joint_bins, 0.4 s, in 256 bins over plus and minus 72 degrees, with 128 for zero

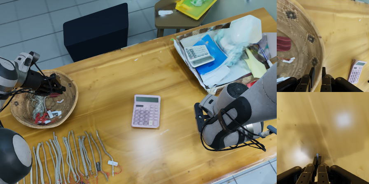R joints -6 11 0 -166 -1 176 -78, 331 -339 13, 0 1 -100, 95 -31 0, 6. L joints 10 47 -10 -83 -35 117 28, 693 191 109, -7 -62 -78, -9 -78 63, 19. Camera 62 85 1039, 47 -18 -86, -35 -94 0

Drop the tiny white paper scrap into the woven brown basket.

127 117 130 126 129 119 128 0 120 126 121 124 126 129 127 57
